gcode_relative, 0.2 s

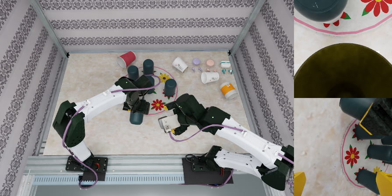R 167 -93 192, 34 52 -78, 79 29 54, 84. L 240 55 130, 11 -11 -99, -25 -97 8, 68. Camera -162 -1 955, 50 1 -87, 0 -100 -1

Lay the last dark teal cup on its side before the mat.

T1 G91 G1 X-11.3 Y-3.5 Z-1.5 A-3.1 B-1.5 C3.2 S84.0
T2 G91 G1 X-15.5 Y-20.7 Z-12.4 A1.8 B4.3 C-0.1 S62.3
